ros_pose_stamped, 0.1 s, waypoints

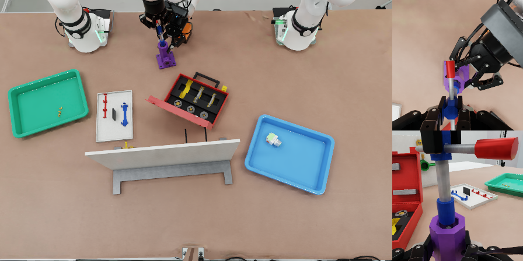R 111 -126 90, 83 -47 -29, -49 -87 0, 45. L 111 -127 215, 0 0 -100, -30 95 0, 21. Camera 850 35 1043, -33 -1 -94, 0 100 -1
right_pose: {position: {x: 0.1111, y: -0.1257, z: 0.0899}, orientation: {x: 0.777, y: -0.204, z: 0.575, w: 0.152}}
right_gripper: {position: 0.0452}
left_pose: {position: {x: 0.1115, y: -0.1270, z: 0.2149}, orientation: {x: -0.150, y: 0.989, z: 0.000, w: 0.001}}
left_gripper: {position: 0.0210}

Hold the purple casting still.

right_pose: {position: {x: 0.1114, y: -0.1257, z: 0.0899}, orientation: {x: 0.781, y: -0.201, z: 0.572, w: 0.149}}
right_gripper: {position: 0.0051}
left_pose: {position: {x: 0.1118, y: -0.1286, z: 0.2043}, orientation: {x: -0.150, y: 0.989, z: 0.001, w: 0.001}}
left_gripper: {position: 0.0000}
